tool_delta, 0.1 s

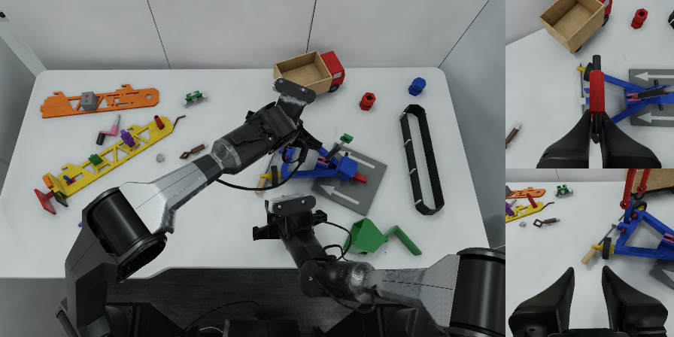R 38 736 238, -30 57 76, 95 13 28, 30. L 64 670 378, 19 87 46, 89 4 -45, 8. Camera 847, -2 92 40, 100 2 0

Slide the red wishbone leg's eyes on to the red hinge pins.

R494506529481506504499 L500500500500500500492
